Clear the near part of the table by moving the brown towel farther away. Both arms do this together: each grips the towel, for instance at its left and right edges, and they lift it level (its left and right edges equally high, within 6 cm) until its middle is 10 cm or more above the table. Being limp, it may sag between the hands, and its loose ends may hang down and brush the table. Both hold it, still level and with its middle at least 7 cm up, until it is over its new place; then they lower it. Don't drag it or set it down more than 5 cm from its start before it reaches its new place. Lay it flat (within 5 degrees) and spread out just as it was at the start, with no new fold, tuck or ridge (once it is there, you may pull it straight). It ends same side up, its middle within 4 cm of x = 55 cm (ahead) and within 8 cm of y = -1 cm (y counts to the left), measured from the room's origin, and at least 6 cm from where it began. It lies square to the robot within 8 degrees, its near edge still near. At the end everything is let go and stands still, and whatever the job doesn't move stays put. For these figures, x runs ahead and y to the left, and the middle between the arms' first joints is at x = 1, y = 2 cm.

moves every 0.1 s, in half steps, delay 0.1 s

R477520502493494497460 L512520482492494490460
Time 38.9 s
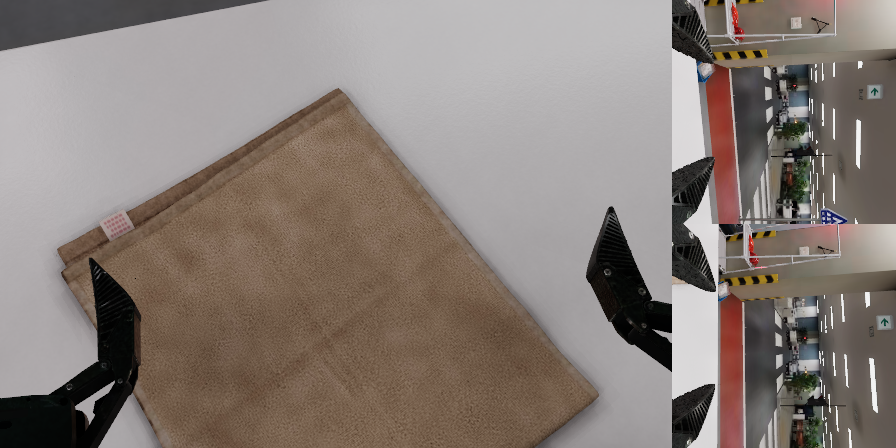C565 R559661333471503596596504529095e597645187 L446659319489497599599502511095e451651168

R455540503485490491460 L525542464483488480460
R459528502491490494460e547500532 L527538467487490483460e503488476
R461528503491490494471e557498540 L525540468487490483472e491488482
R455550503485486491487 L527548467481488480488
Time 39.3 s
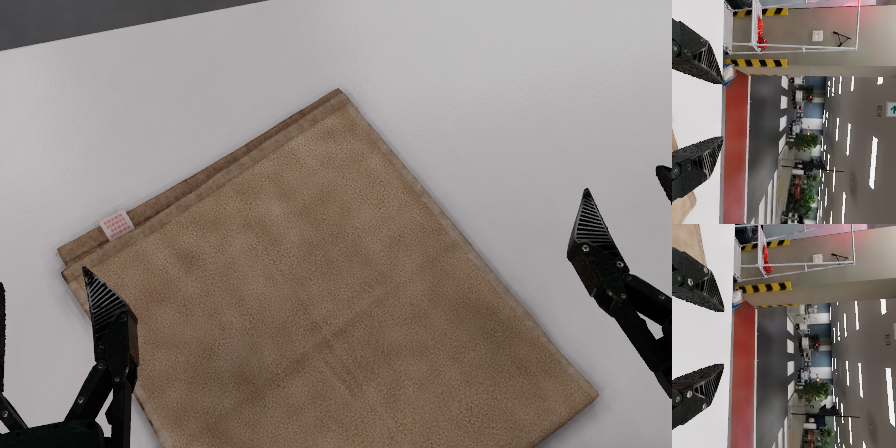C565 R553667333466512593594502534056e601646191 L449665314482507598598493519056e454650164

R463536503489490494495 L528540473485492483495
R467538502489492494500 L523540476487492483500e500494492
R463554501485488491500e525506541 L520556471481486480500e495496495
R471542502489490494500e525502538 L521544478487492485500
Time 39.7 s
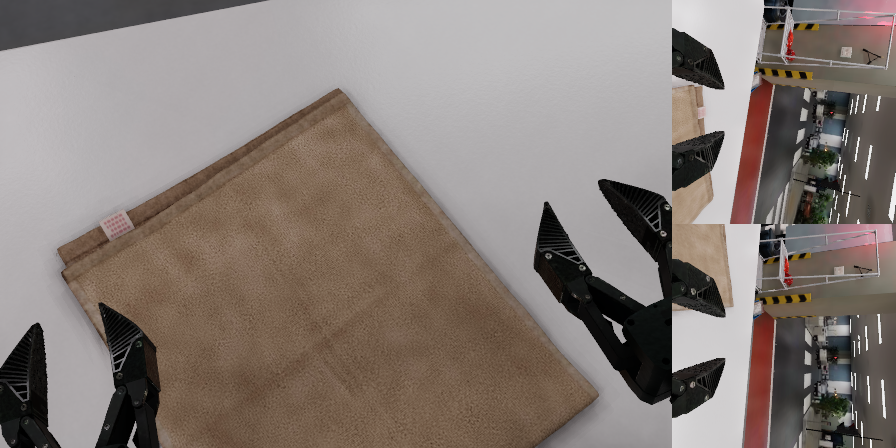C565 R546676334460522589591501540047e606647197 L453675308476520595594483528048e456649162

R475544503491490494500 L520544481487492483500
R469558500487490493500 L517560477483488480500
R476548499489492494500 L516550481487490485500e491502506
R479546502489490494500 L511552484487490485500e479504512
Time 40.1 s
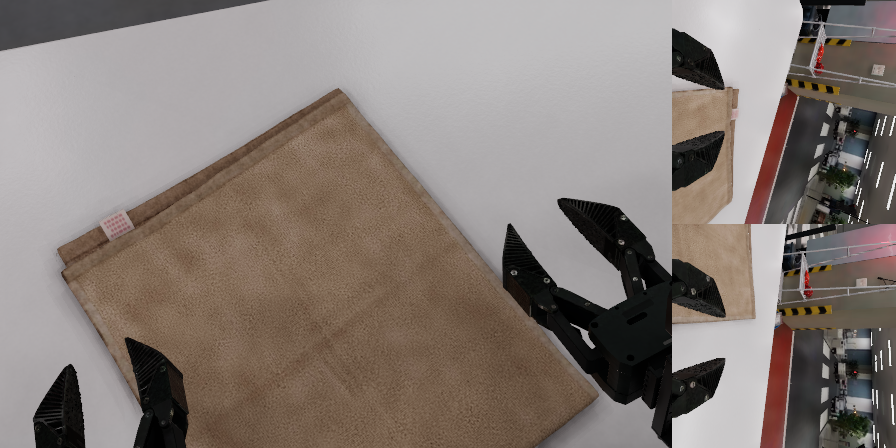C565 R541686334456531584589500546047e609648204 L456685304472533590589475537048e459649161

R482554500487490491500 L510552490487492485500
R483552503489492492500 L512552488487490485500
R485542501491492494500 L508544491488492488500
R490536500493494497500 L505536495490494488500e478508518
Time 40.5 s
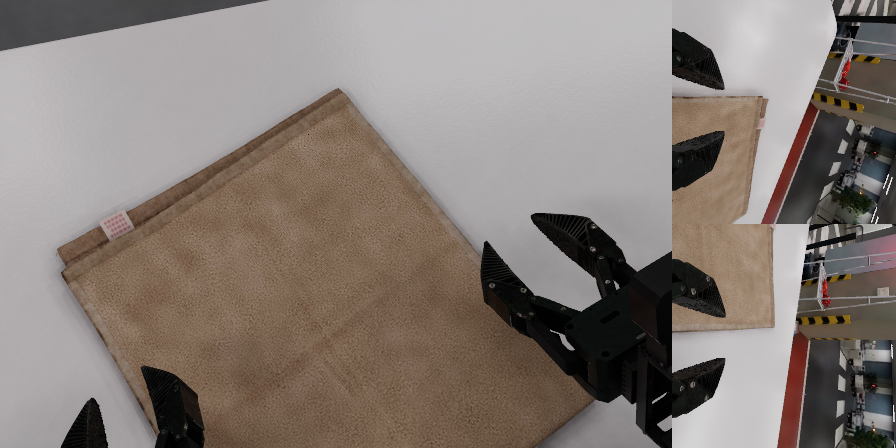C565 R537696334453540579586499552047e608650209 L458695301470544585584469545048e458650163

R494528501494496497500 L498528498493494493500e466506520
R492524498494496497500 L502518502496498497500
R494520499496496497500 L506518501497498495500
R496516499496496499500 L502516498497496495500
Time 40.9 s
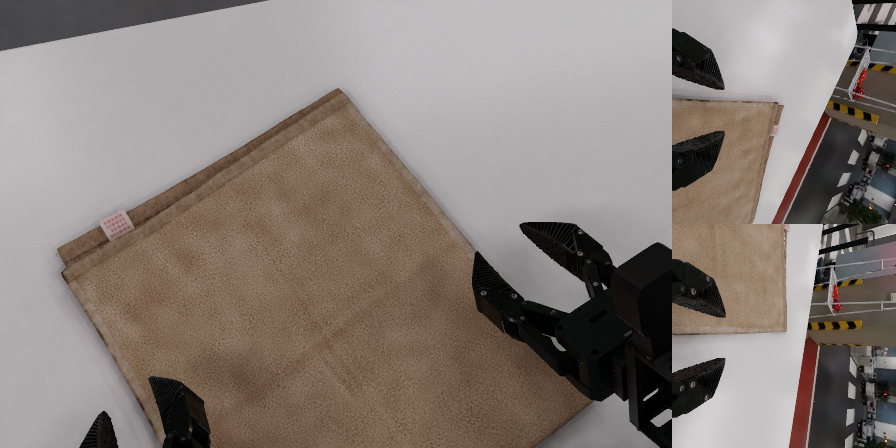C565 R536701334452544576584499554047e608651212 L459700300470550581580467550048e455651165

R496516499 L500516498497496495500e479504514
R496516499496498497500 L500514500497496495500e473504515
R494518499 L500512502496498497500
R496510499 L502508500
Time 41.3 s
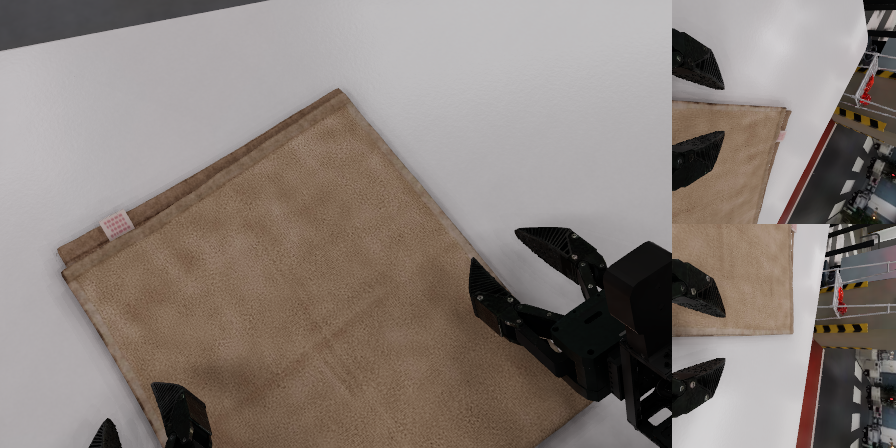C565 R536704334451546574583500555047e608651213 L459703300470553579578466552048e453651167

R498504500
Le489500504
Le489500504
hold
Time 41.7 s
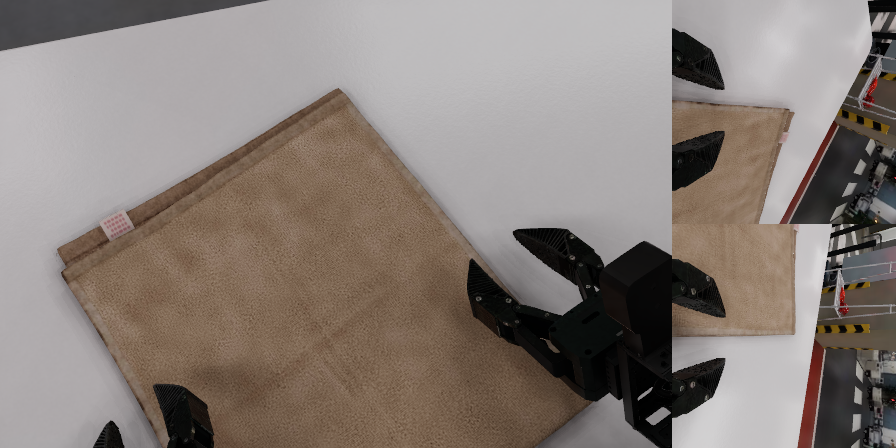C565 R536705334451547574583500556047e608651214 L459704300470554579577465553048e452652168

hold
hold
R498502502 L497500506500502500500
R495504503 L496502511
R495504505500502500500 L493502515500504502500
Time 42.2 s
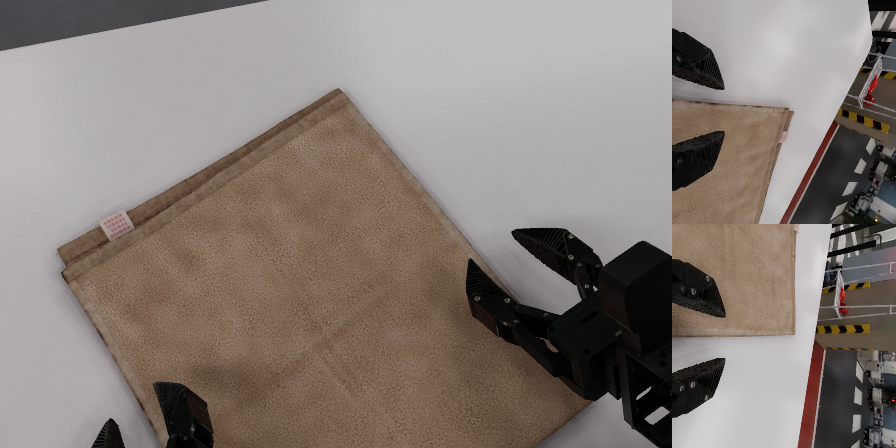C565 R535705335451547573583500556047e608651214 L459704300470554579577465553048e451652168

R497504506 L493504515
R497504506500504500500 L491502515
R497504506 L493502515500504500500e477502516
R495502505 L493502515e475500515
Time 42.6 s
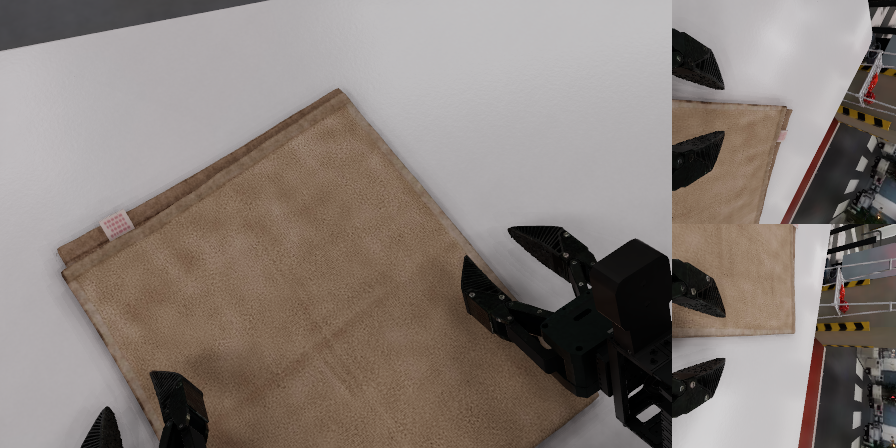C565 R534706336452547574584500554047e606652215 L458705303472554579579466551048e450653171

R499502506500504500500 L491502515
R499502504 L496502509
R498510500 L499506504
R502514502 L500512500
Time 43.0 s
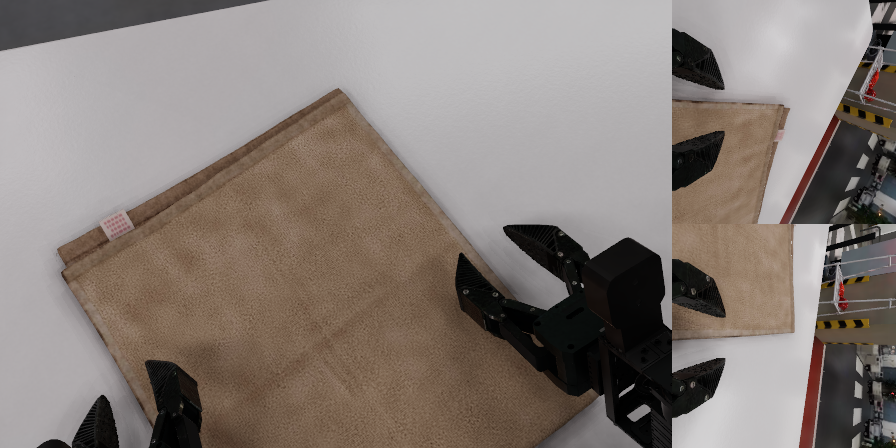C565 R534706336453546575585500553047e605653215 L457705305472554580579466551048e447653173

R502514502 L500514500
R500512500 L502514500
R500514500 L502514500
R498514500 L502512500
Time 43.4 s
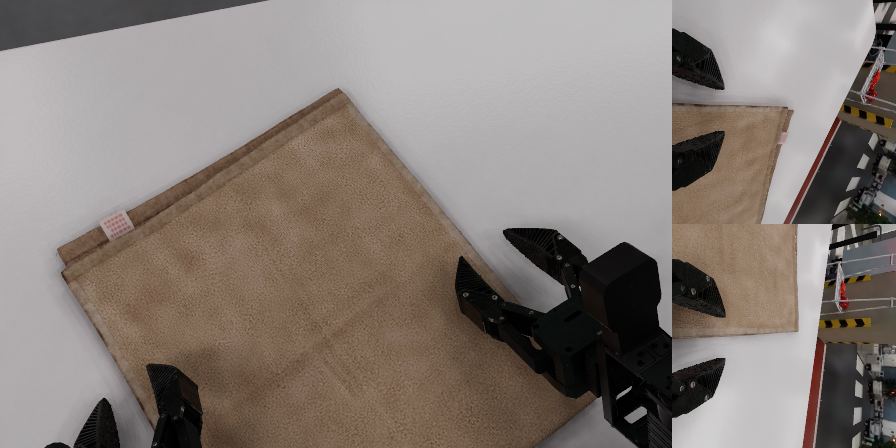C565 R534709336453547575585500553047e604653215 L456708305472554580579466551048e448653173

R500514500 L502512502
R500514500e506498509 L502512502e491500506
R500516498e506498509 L502514500e489500506
R503520496 L501520496
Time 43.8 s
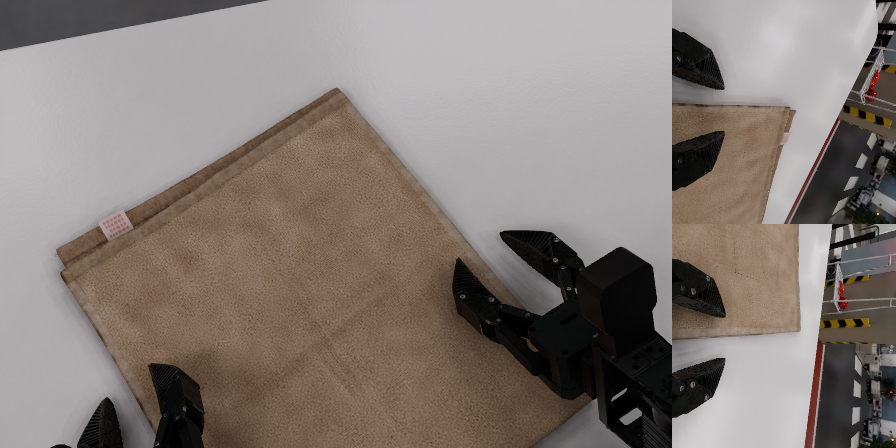C565 R534710337453545576585500553047e604653216 L457710306472553580579465550048e448654174

R500500500500500500500 L500500500500500500500
R500500500 L500500500
hold
hold
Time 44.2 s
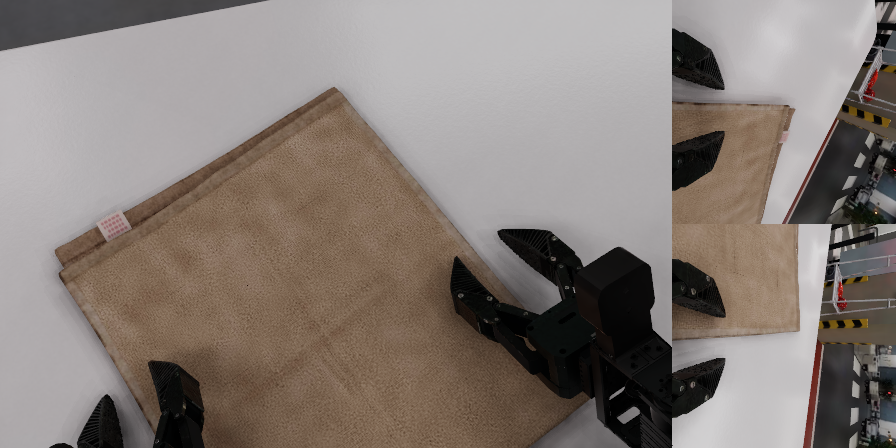C565 R533710337453545576585500553047e605653217 L456710306472553580579465550048e447654175

R502502500500500500462 L500504500500500500462
R502502498500500500462 L500504500500500500462
R502504498500500500470 L500506498500500500470
R504508499498500500487 L500504500500500500488
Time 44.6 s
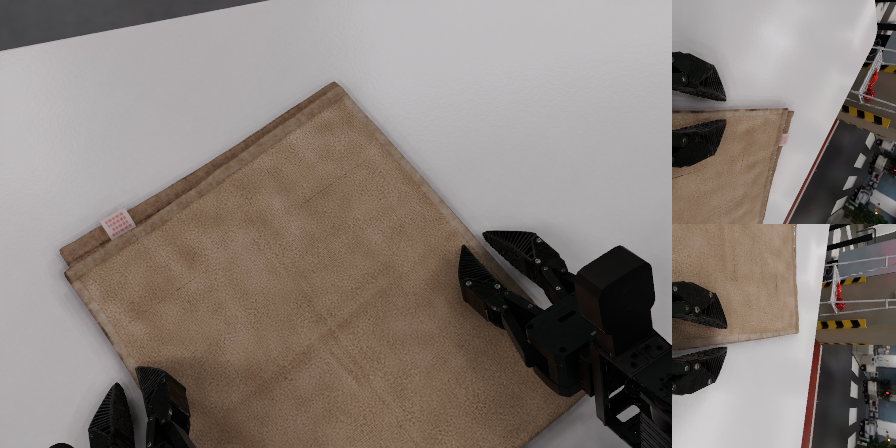C565 R533710337452544576585500553018e605653217 L456710306472553580579465550018e447654175

R503506496498500500485 L500504500500500500487
R503506496498500500488 L500504500500500500489
R501506496500500500490 L500504498500500500491
R500504498500500500490 L500504498500500500491
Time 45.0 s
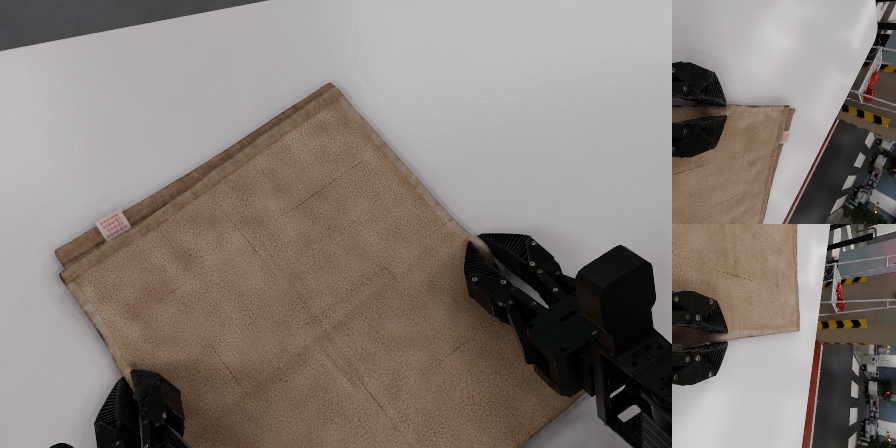C565 R533710338452544576585500553010e605653217 L456710307472552581579465550010e447654175

R500506498498500500490 L500504498500500500491
R500504498 L500504498
R500504498 L500504498
R503504496
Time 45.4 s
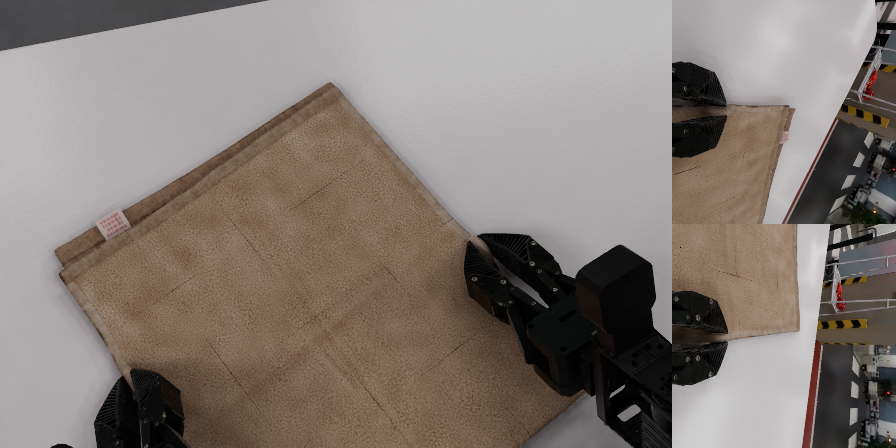C565 R533710338452545576585500553010e605653217 L456710307472552581579465550010e448654175

R503504496
R502504498
R500504498
R500504498
R502504498
R493484493 L502482498
R484464487 L504462499
R480430488 L507426505
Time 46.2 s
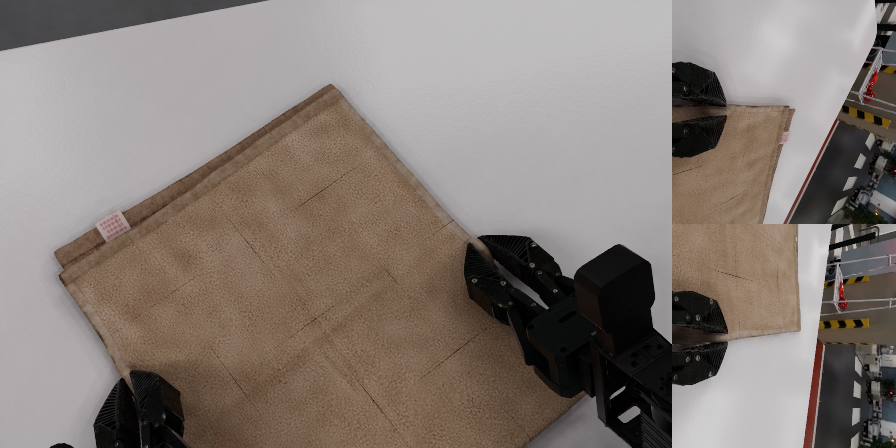C565 R533709336453546575585500553010e605653216 L456709306472553580579466551010e447654175

R477400493 L512402511
R486384497506502503490 L511388518504504499491
R498382500506506501490 L500386520504508499491
R504380503506510501490 L492382529506510501491
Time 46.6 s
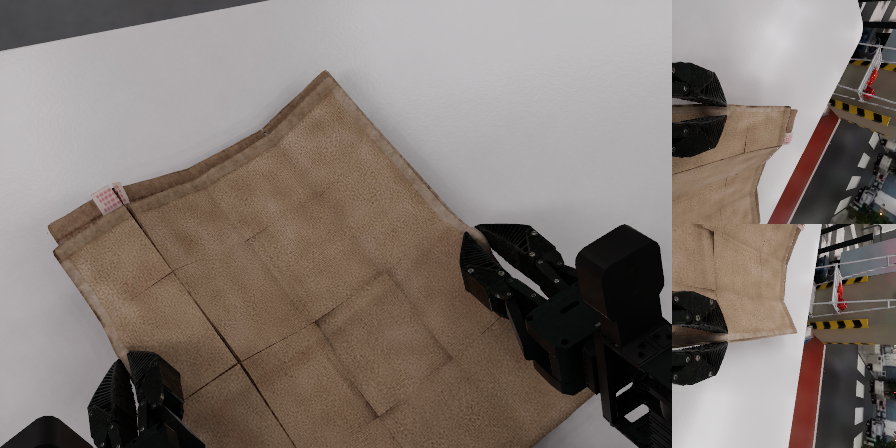C565 R531694333454548575585500552010e606652215 L458694307474555580580466550010e443653175

R503378507506510503491 L490382533506510503491
R504382513507514503491 L491386545506512501491
R508384520507516503491 L489388557508514502491
R507398526506518503491 L488400573507516503491
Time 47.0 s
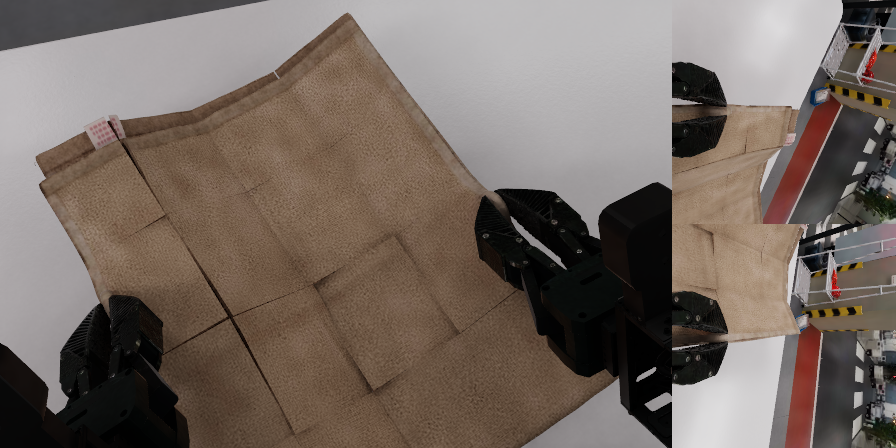C565 R532675333461548578589500545009e603654215 L458675312481555581583465543010e435652183

R509408536507520503491 L487412585506518503491
R502438529507512503491e475510534 L487442559506510501491
R501466516506504503491e502500519 L487466526506500501491e500502522
R504486509 L497490506e508504502
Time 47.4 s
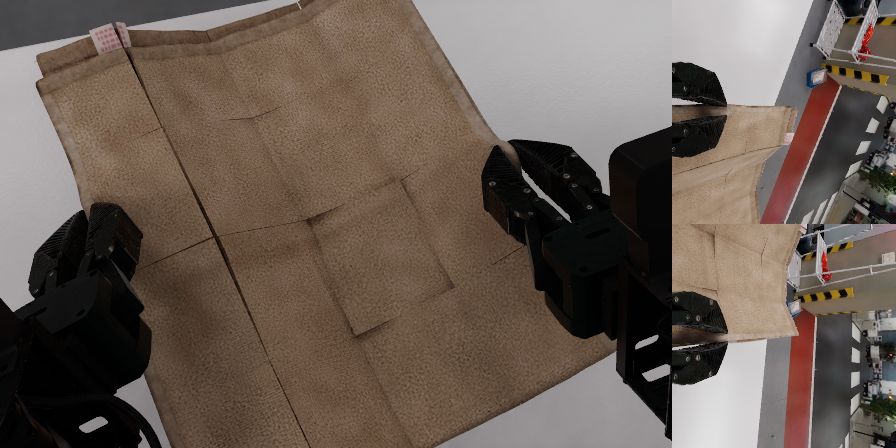C565 R533663337468547582593500536009e594657221 L457663324489553584587465534010e430652196

R503488507 L497490504
R503488507 L495490503
R503488507 L497490504
R501490504 L498490502
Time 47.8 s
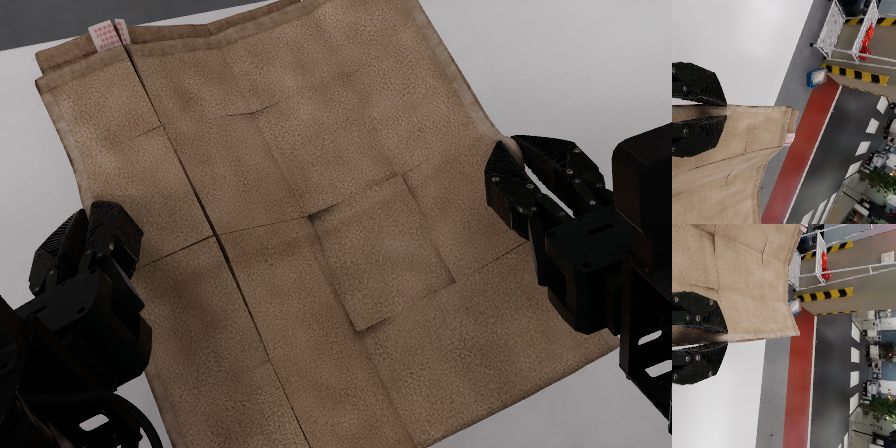C565 R533663337468546583593500536009e595657222 L457663324489553584587465534010e430652197

R502494502 L500492502
R500494502 L500496502
hold
hold
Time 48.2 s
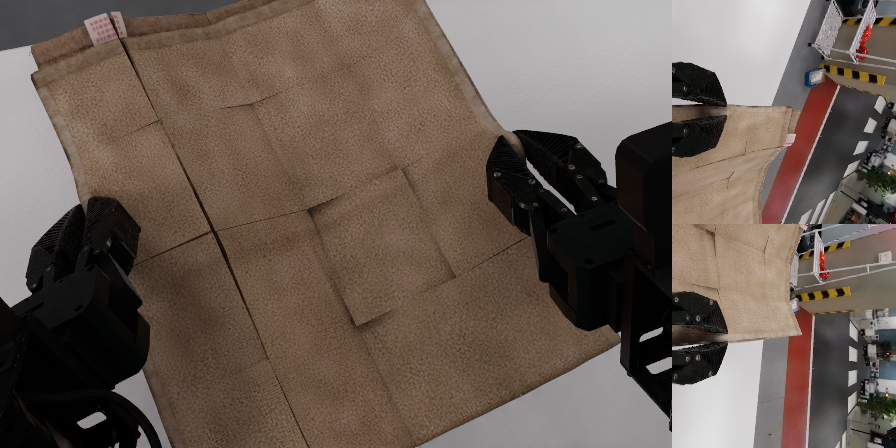C565 R533662338468545583593500536009e595657222 L457661324488553584587465534010e430652197

hold
R502502521500504500491 L501502529500504500491
R504502544500506500491 L501502559500506500491
R505502548500506500491 L501500565500506502491
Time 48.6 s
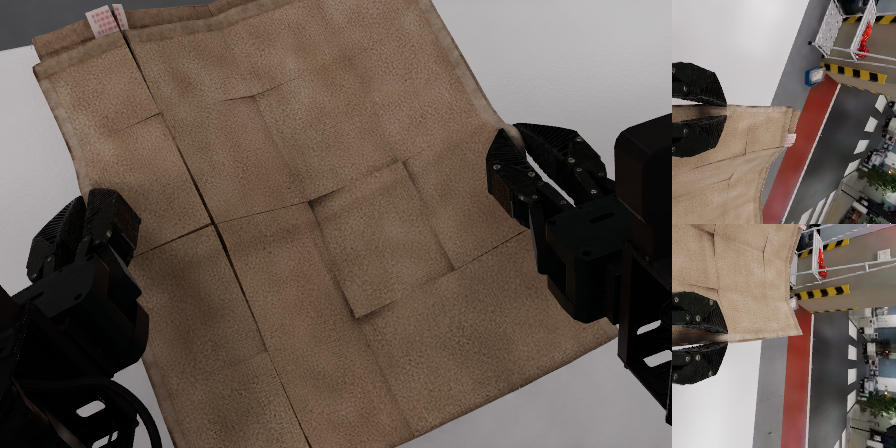C565 R533662340469545584594500534009e594657224 L456662328489553584587465533010e430652200

R506516544500506500491e508498532 L506514562500508500491
R508530542500508498491e517494528 L506528564500510500491
R504536533500506498491 L502532551500508502491
R497548514500506500491 L504546533500506500491
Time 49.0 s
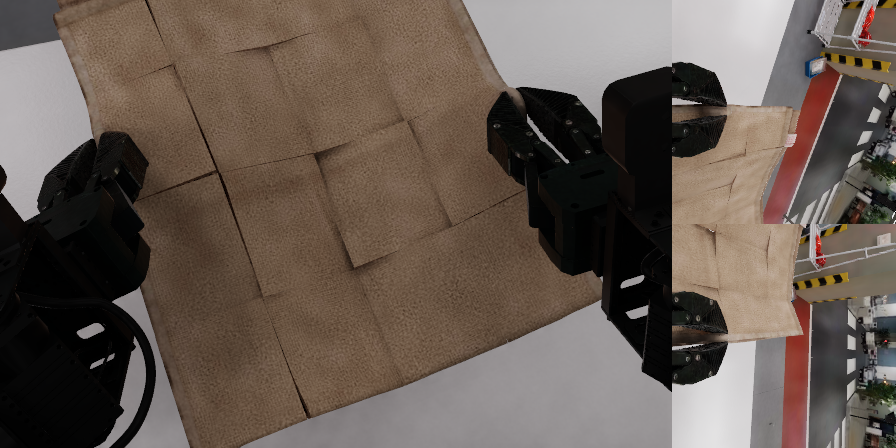C565 R535664349474545586596500529009e594657229 L457665341494552585589465528010e431652210

R498568500498506500491 L504564523500508500491
R498574491496506499491e518496483 L504568513496508499491
R498574489496504499491e521494486 L501572506496506499491
R498578487498504498491 L501574506498506500491
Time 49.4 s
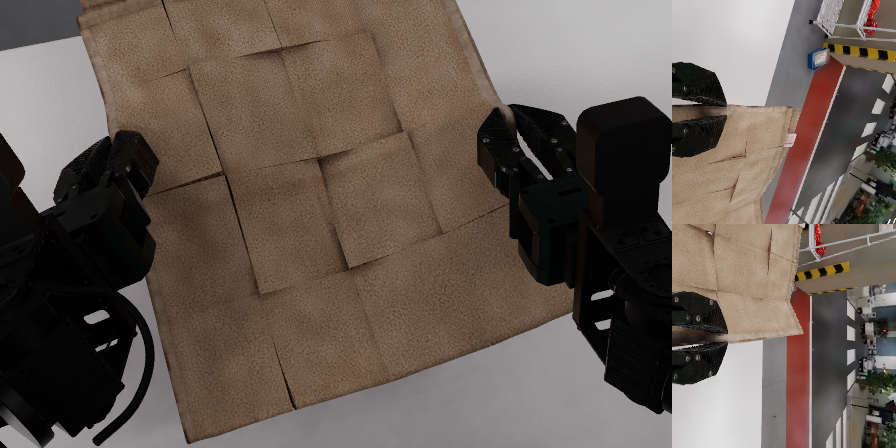C565 R535675351478544587597500524009e595657227 L457675346498552586590464524010e431652211

R497576485496504497491 L502576500498506502491
R494578487 L502576498
R495576493e513496498 L503578496
R497576493e516496503 L505574493
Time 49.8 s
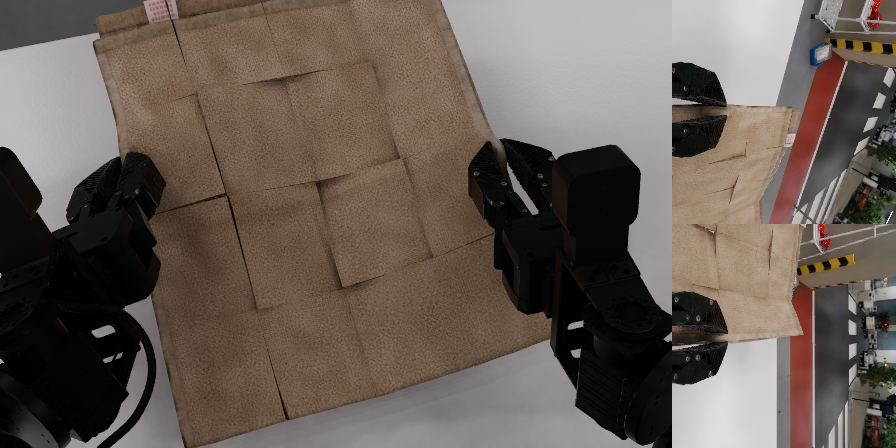C565 R535688350481544588598500522009e596657224 L457688347500551586591465521010e432652210

R501570494 L502566492
R502558498 L497558493
R507552497 L498552491
R505542497 L502544492
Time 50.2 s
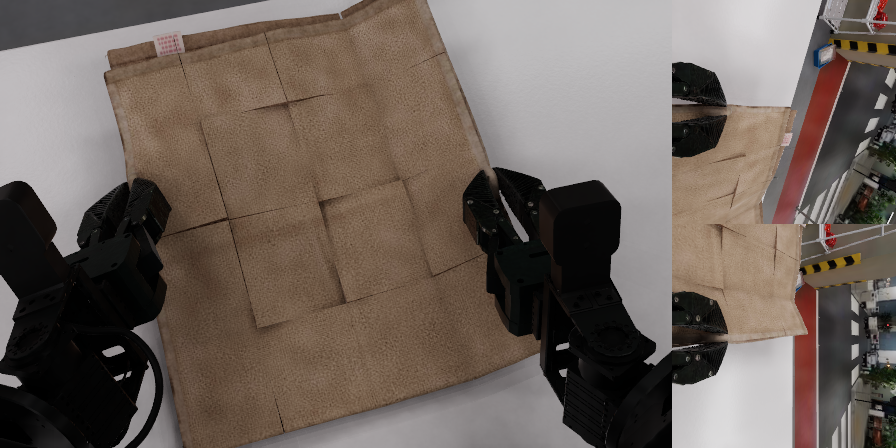C565 R536700350480545587598500522009e598656224 L456699347499551586591465521010e434653209

R503528496 L503530493
R500524498e512496511 L503528493
R500522498e514496511 L503526493
R502522498 L504528491
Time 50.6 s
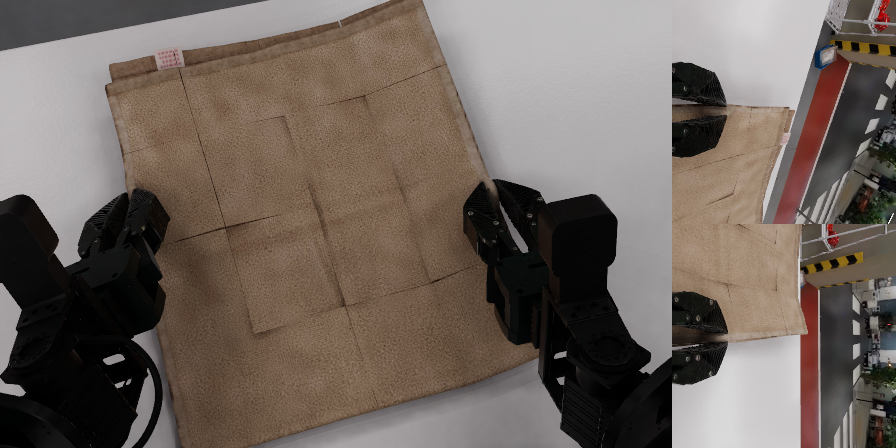C565 R536705349481545587598500522009e598656225 L455703347499551586591465521010e435654209

R502518498 L504526491
R502518500 L504526491
R502516500 L503526493
R502516500 L503526493
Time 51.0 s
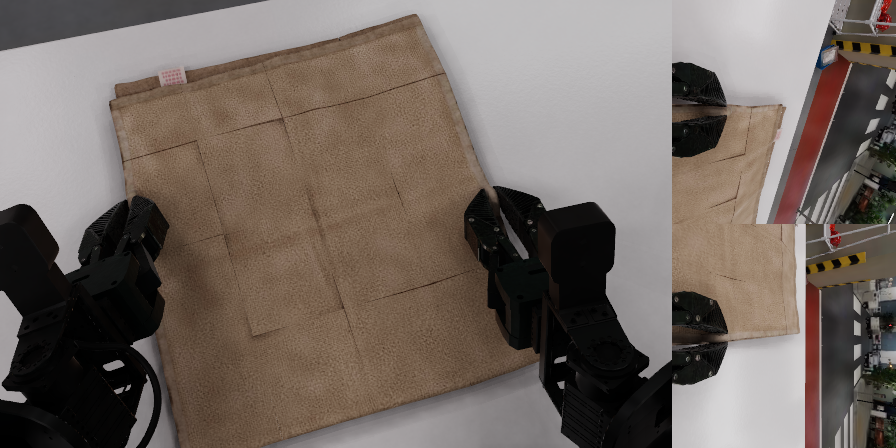C565 R537708349480545587598500522009e599656226 L454706347499551586591465521010e435654209

R502510500 L505518493
R500506500e507498505 L505512493
Re509498506 L505508493
L505508493
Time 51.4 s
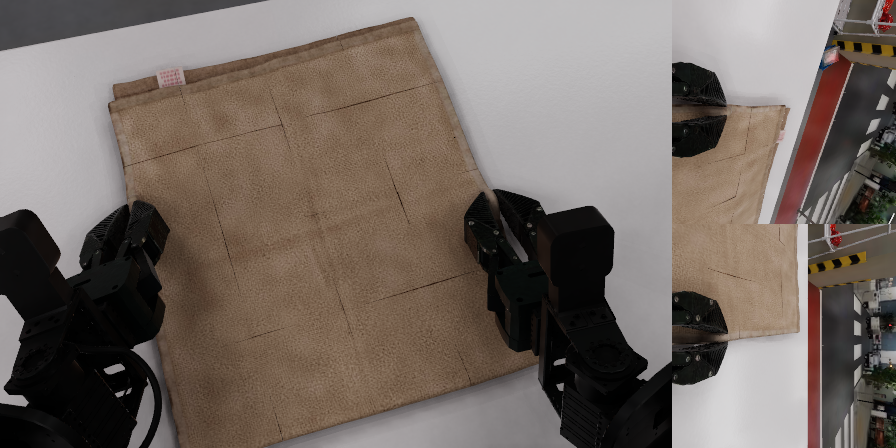C565 R537710349480545587598500522010e599656226 L454708347500551586591465521010e436654209

L505510493
L505510493
L505508495
L505506497
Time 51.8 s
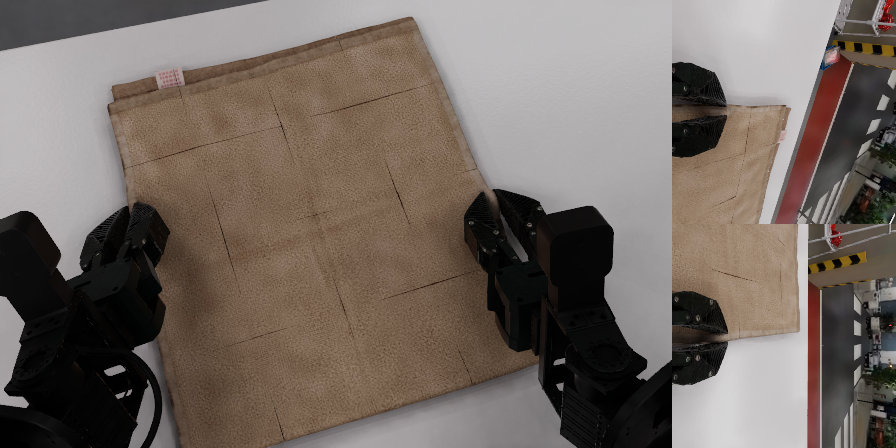C565 R537710350480545587598500522010e600656226 L454709346499552586591465522010e436654209

L505504497
L505504497
L504502499
L504502499
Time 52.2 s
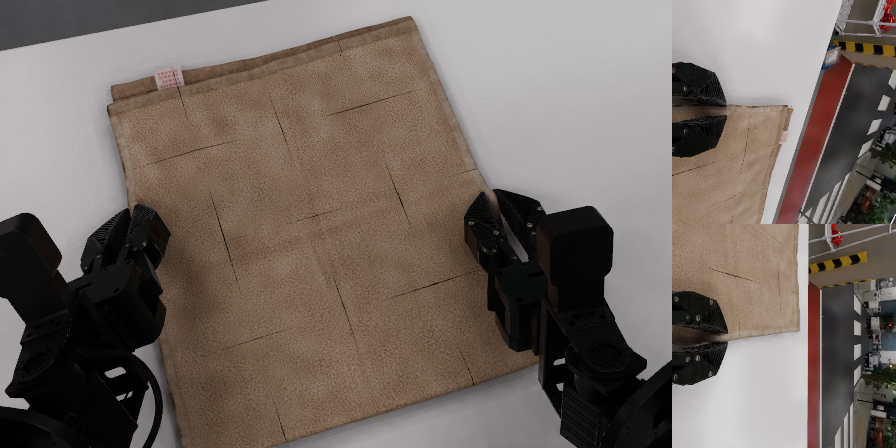C565 R537710350481545587598499522010e600656227 L454709346500552585591465522010e436654209

R500500500500500500516 L504502499500502500517
R500500500500500500516 L504500499500500498517
R498500498500500502513 L500500500500500500515
R498502498500498502506 L493494505500498500506
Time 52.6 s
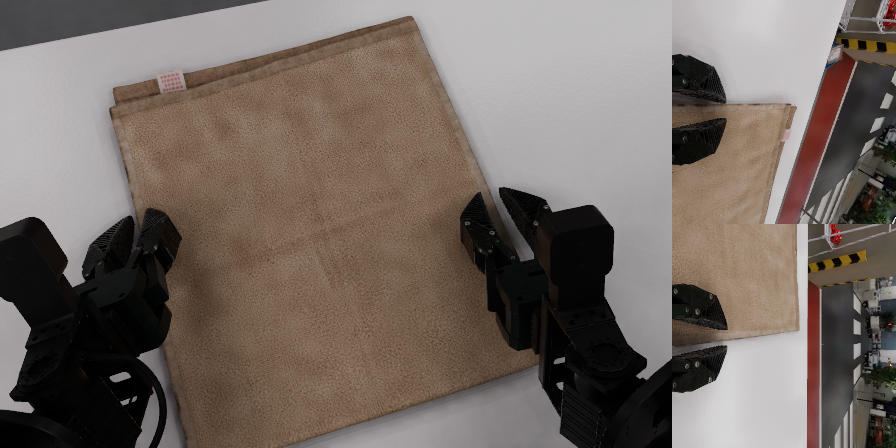C565 R537710350481545587598500522021e600656227 L456710345501553585591465521021e436654209

L491494504
L491494504
L495496505
L497496504
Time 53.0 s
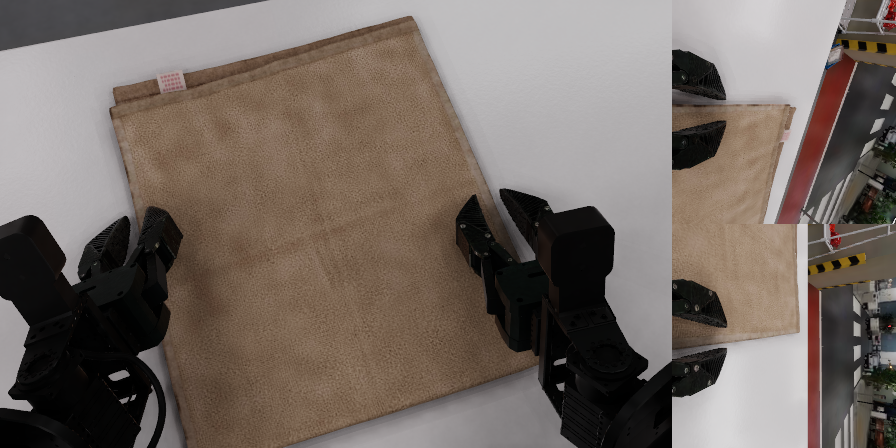C565 R537710350480545587597500523025e600655226 L455710346501553585591465521025e436654209

R504478499500500500522 L496476499500500500522
R507456497500500500522 L495454495500500500522
R516420491502500500517 L489424482502500500518
R524402480502500500507 L486410467500500500507
